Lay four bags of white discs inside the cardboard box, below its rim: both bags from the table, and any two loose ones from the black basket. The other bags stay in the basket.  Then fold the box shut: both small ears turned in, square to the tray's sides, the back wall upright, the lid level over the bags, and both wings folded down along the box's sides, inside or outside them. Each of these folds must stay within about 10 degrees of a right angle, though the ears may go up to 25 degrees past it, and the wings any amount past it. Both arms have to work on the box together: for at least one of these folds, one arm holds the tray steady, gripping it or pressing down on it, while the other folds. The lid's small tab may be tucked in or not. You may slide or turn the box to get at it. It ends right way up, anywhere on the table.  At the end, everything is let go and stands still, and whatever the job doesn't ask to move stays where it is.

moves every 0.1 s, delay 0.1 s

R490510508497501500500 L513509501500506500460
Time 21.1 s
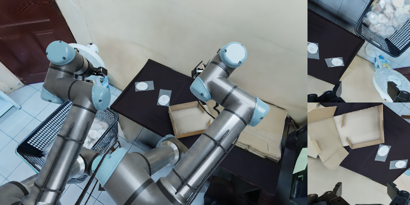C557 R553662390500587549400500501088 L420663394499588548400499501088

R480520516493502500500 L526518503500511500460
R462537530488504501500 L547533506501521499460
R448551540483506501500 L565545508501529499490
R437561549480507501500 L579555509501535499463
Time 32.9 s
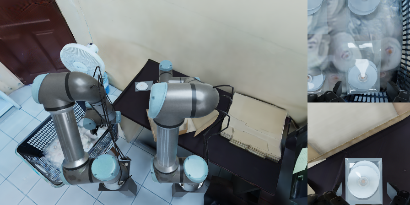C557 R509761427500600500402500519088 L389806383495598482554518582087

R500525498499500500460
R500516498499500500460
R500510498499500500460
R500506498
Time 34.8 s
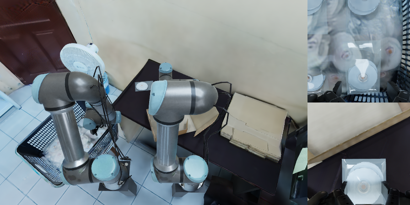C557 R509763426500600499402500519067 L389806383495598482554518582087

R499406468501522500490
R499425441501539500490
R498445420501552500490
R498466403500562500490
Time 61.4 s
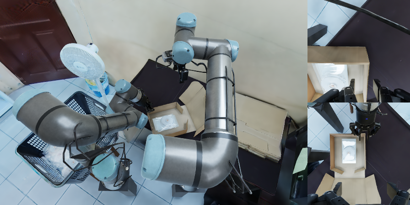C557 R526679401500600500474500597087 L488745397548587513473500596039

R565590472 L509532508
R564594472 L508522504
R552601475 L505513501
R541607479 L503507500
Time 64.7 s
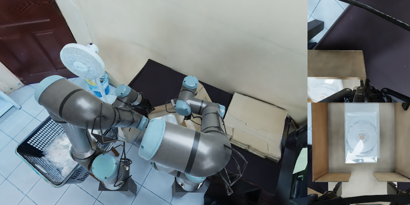C557 R538747387500600499475500597087 L490754399551585514473500596003

R540421555494534507460
R547431567492542509490
R551440576491548510460
R554446582490552511473
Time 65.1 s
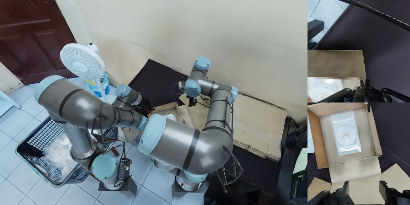C557 R547727398494600496499504600055 L490754399551585514473500596003

R552455584488554513488
R550464585487554515488
R529494563487542518493
R508521541487530520500
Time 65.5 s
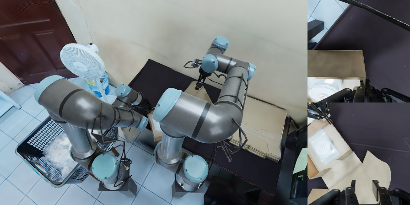C557 R560716418481598493540515590036 L490754399551585514473500596003

R493538520489518520500
R484546507492509519500
R485536501495505514465
R489525499497502509465
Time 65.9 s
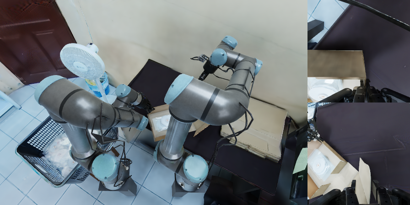C557 R560722425463592490553530579035 L490754399551585514473500596003

R494514498498501505465
R497508499
R499504499499500501475
R499503500499500501490
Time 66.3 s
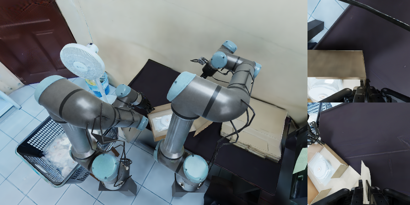C557 R558726425458590489552534578006 L490754399551585514473500596003

R500502499
hold
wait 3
R498499496505490501498
R495498493510479501498
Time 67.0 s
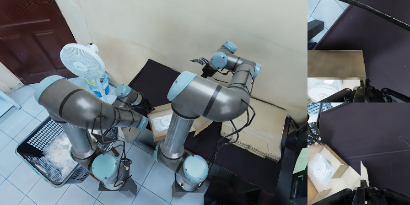C557 R558727425457590488552535578003 L490754399551585514473500596003

R493497488517464502498
R491496484522452503498
R491495481526443504498
R492496479528438505498
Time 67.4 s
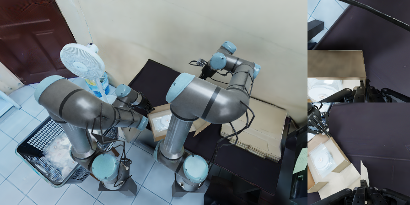C557 R557726423459590489530525592003 L490754399551585514473500596003

R495497479528436505498
R497498479528435505498
R499499481525441504498
R500499484522448503498
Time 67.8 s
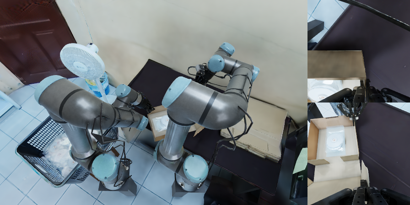C557 R555725418461592489478502598003 L490754399551585514473500596003

R501500489515464502498
R500500493510477501498
R500500496505487501524
R500500498503494500524
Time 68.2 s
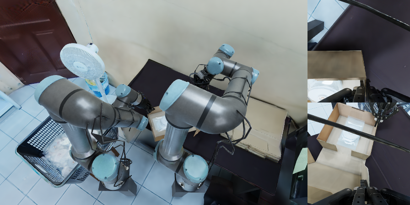C557 R555725415464593490447488584003 L490754399551585514473500596004

R500500499501497500524
R500500499501499500524
R506484502501499500516
R512468504
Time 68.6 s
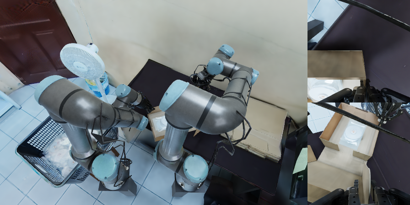C557 R555726414464593490444487582026 L490754399552585514473500596003

R524450491501497500509
R534437478502495500509
R540447449504491501509
R541460425505488501509
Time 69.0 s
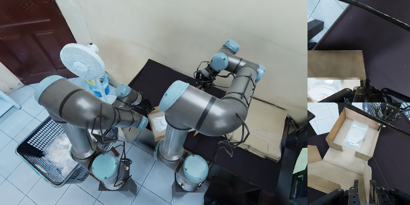C557 R560716412463592489442486580029 L490754399552585514473500596003

R541475406507485501500
R540486394507483502500
R536497391507482502500
R533505390507482502500
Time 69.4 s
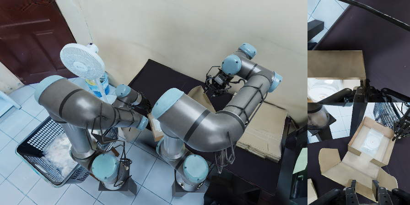C557 R570708392464593490433482572035 L490754399551585514473500596003

R517526411505486501500
R502544432504490501500
R490553455502494500500
R484556472501497500500
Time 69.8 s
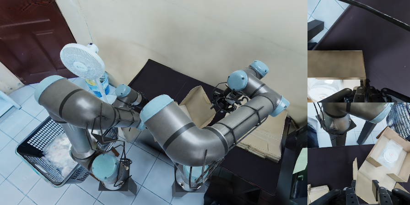C557 R574713369463593490425477562035 L490754399551585514473500596003

R486542484501499500465
R491528492501499500465
R495515496500500500465
R498507498
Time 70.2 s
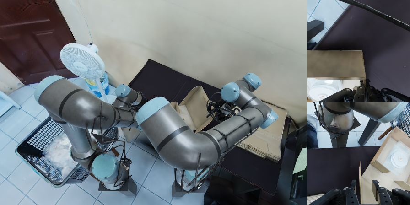C557 R571724364463592490424477561030 L490754399551585514473500596003

R499503499500500499475
R500501500500500499490
hold
hold
